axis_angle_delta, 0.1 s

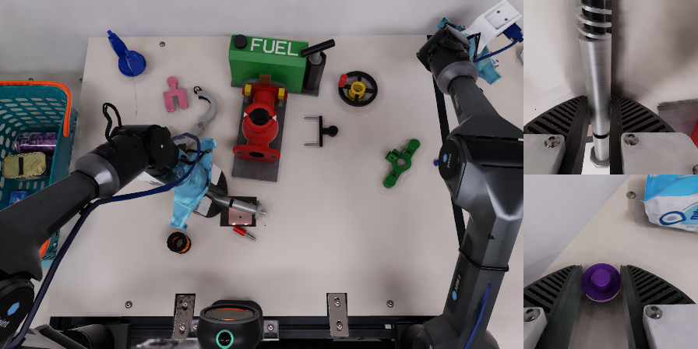R 588 -488 20, 42 -68 -60, -85 -53 1, 31. L 262 74 15, -8 -31 -95, 95 -30 1, 18. Camera 106 -15 709, 28 1 -96, 0 -100 -1

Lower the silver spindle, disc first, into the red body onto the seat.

right position: -0.1 0.2 1.8; rotation: 0.90 -0.43 -0.05 0.6; gripper: 0.0
left position: 0.0 -0.1 1.3; rotation: -0.62 0.24 0.75 0.5; gripper: 0.0
